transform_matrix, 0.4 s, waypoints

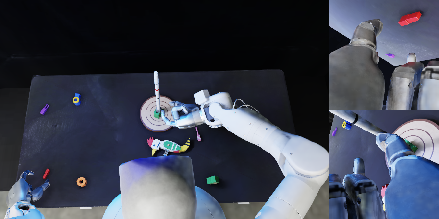R 481 -14 183, 65 72 -25, 74 -67 1, 34, tips -49 -72 202, -46 -116 202, -26 -75 100, -5 -78 94, 13 -85 83. L 227 487 70, 45 -21 -87, 39 92 -2, 60, tips -50 63 199, -51 134 200, -25 76 99, -4 79 94, 15 84 84. Camera 67 -8 1231, 36 0 -93, -1 -100 -1
right matrix: 0.163 0.743 0.649 0.481 0.193 -0.669 0.718 -0.014 0.968 0.009 -0.252 0.183; gripper: 0.034; thumb: -0.049 -0.072 0.202; index: -0.046 -0.116 0.202; middle: -0.026 -0.075 0.100; ring: -0.005 -0.078 0.094; little: 0.013 -0.085 0.083
left matrix: -0.800 0.393 0.454 0.227 0.330 0.920 -0.213 0.487 -0.501 -0.021 -0.865 0.070; gripper: 0.060; thumb: -0.050 0.063 0.199; index: -0.051 0.134 0.200; middle: -0.025 0.076 0.099; ring: -0.004 0.079 0.094; little: 0.015 0.084 0.084

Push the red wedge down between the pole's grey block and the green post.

right matrix: 0.162 0.744 0.649 0.477 0.193 -0.669 0.718 -0.017 0.968 0.009 -0.252 0.181; gripper: 0.036; index: -0.046 -0.116 0.201
left matrix: -0.806 0.369 0.463 0.226 0.316 0.929 -0.191 0.487 -0.500 -0.008 -0.866 0.048; gripper: 0.059
